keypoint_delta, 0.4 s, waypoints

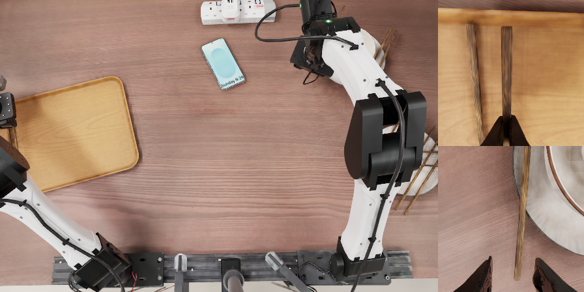R 223 822 473, 13 94 30, 90 1 -43, 27. L -523 854 329, 2 100 1, 96 -3 29, 5. Camera 889, -1 95 30, 100 1 0

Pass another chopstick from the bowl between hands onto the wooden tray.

R504506498500501498508499494 L500512498499500495509500497
